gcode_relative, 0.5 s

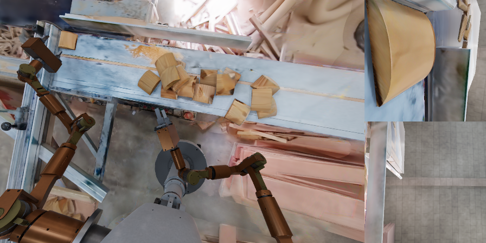R 488 115 238, 85 52 5, -6 1 100, 84. L 763 893 79, 85 22 -48, 49 0 87, 83. Base. Head 12 46. Camera 468 -28 762, 0 8 -100, 20 -98 -8

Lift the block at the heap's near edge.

T2 G91 G1 X-8.6 Y-1.0 Z25.9 A-0.6 B-0.1 C0.0 S83.6
